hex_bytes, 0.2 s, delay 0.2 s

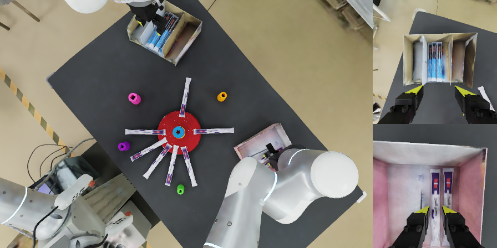R 319 819 -94, 0 100 -2, 50 -1 -86, 23. L -118 692 365, 0 100 0, 86 0 -51, 59. Camera 845, 0 100 5, 100 0 0

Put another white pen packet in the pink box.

7C178D6D080F81078DBBF8008008008008008004B2
